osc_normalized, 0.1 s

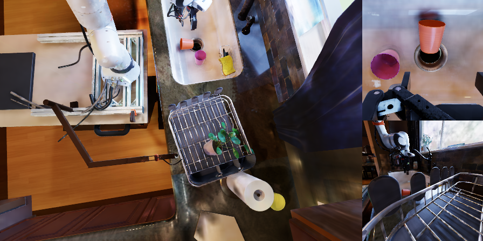R 375 263 22, -1 0 -100, -12 99 0, 88. Camera 307 -440 965, 0 14 -99, 100 -2 -1

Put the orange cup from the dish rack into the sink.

done
